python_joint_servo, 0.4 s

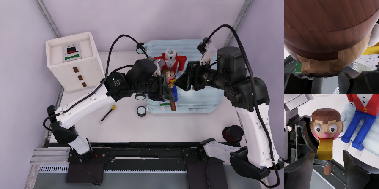R joints 22 65 104 -69 -21 16, 192 -151 429, 61 64 -46, 49 -77 -41, 50. L joints -62 94 105 -47 8 -54, 163 -112 353, 26 -78 -56, -34 -62 71, 20. Camera -198 -24 971, 52 4 -85, 1 -100 -4
right.servo_j([0.388, 1.129, 1.810, -1.209, -0.366, 0.284])
right.gripper.move(0.050)
left.servo_j([-1.076, 1.635, 1.834, -0.812, 0.140, -0.935])
left.gripper.move(0.020)

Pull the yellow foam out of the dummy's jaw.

right.servo_j([0.416, 1.149, 1.813, -1.170, -0.340, 0.304])
left.gripper.move(0.000)
